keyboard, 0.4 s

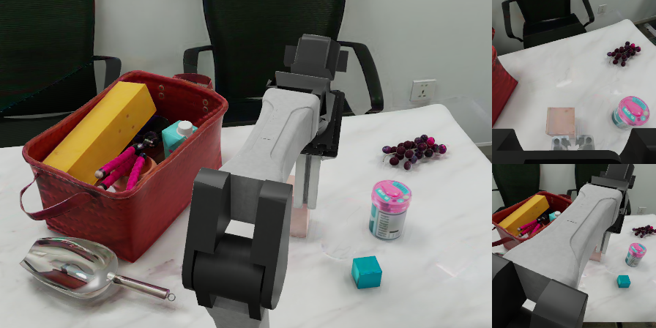R 100 598 818, 14 66 73, 98 0 -20, 37. Camera 821, 0 60 80, 100 0 0

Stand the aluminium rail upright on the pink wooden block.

> x18
